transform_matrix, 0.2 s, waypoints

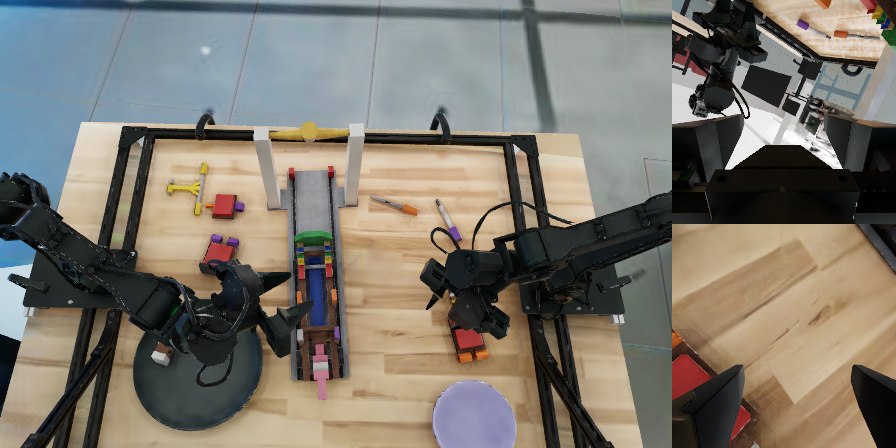R -76 -225 85, -28 44 -85, 57 79 22, 58. L -78 52 240, 46 -83 -30, 74 55 -39, 71. Camera -307 -1 1037, 40 -1 -92, 1 -100 2
right matrix: -0.769 0.575 -0.282 -0.076 0.429 0.789 0.439 -0.225 0.475 0.217 -0.853 0.085; gripper: 0.058
left matrix: -0.496 0.735 0.462 -0.078 0.042 0.552 -0.833 0.052 -0.867 -0.394 -0.304 0.240; gripper: 0.071

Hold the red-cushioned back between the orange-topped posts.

right matrix: -0.812 0.507 -0.288 -0.083 0.384 0.837 0.390 -0.239 0.439 0.206 -0.874 0.084; gripper: 0.065
left matrix: -0.496 0.735 0.462 -0.079 0.041 0.551 -0.833 0.052 -0.867 -0.394 -0.304 0.240
